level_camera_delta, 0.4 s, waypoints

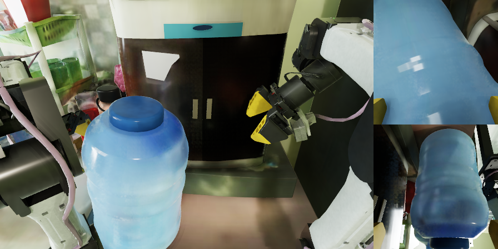R 147 281 463, -68 73 11, -11 4 -99, 94. L -258 346 454, 44 85 29, 0 -33 95, 94. Camera 645, -2 52 86, 100 3 0

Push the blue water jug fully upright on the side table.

R498495492499496503500 L507509491501503484500
